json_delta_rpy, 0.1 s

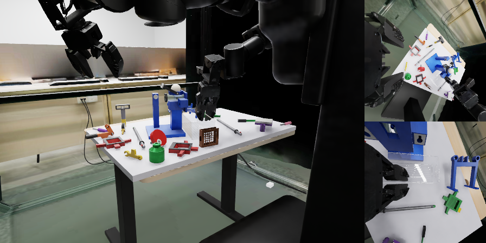R 365 34 53, 26 -7 -96, -37 -93 -4, 10. L 298 472 247, 24 -45 -86, -84 -54 4, 82. Camera -407 690 313, 79 -55 -26, -57 -82 0

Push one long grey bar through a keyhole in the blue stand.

{"right": {"position": {"x": -0.3, "y": 0.9, "z": 1.7}, "grip": 0.13}}
